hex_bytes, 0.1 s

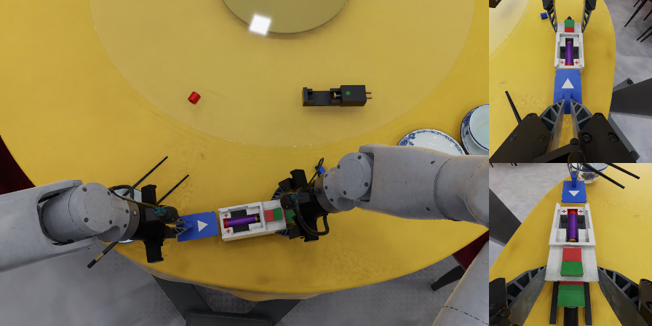R 67 909 184, -58 81 -9, -16 0 99, 62. L -128 881 156, 52 85 9, 16 0 -99, 8. Camera 940, 0 95 31, 100 0 0

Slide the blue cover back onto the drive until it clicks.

80080080080080080065581A7FD80F800800800FFF
